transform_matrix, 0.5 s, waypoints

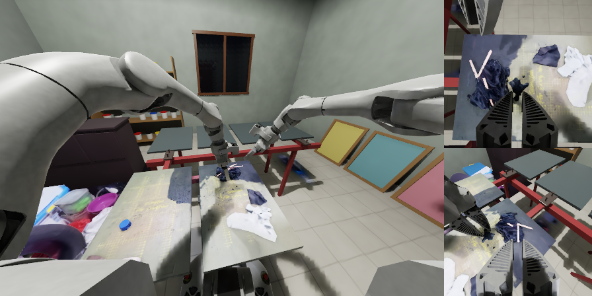R 522 -125 152, 25 46 -85, 87 -50 -1, 23. L 434 -2 77, 5 -20 -98, -98 -20 0, 25. Base. Camera -121 26 591, 87 0 -50, 0 -100 0
right matrix: 0.427 0.868 0.254 0.522 0.736 -0.497 0.460 -0.125 0.525 -0.009 -0.851 0.152; gripper: 0.023
left matrix: 0.194 -0.980 0.045 0.434 -0.959 -0.199 -0.200 -0.002 0.205 -0.005 -0.979 0.077; gripper: 0.025
base: 0.000 0.000 0.000

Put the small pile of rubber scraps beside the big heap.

right matrix: 0.427 0.868 0.254 0.522 0.737 -0.497 0.458 -0.125 0.524 -0.008 -0.852 0.152; gripper: 0.024
left matrix: 0.199 -0.979 0.047 0.432 -0.959 -0.204 -0.196 -0.005 0.201 -0.006 -0.980 0.075; gripper: 0.022
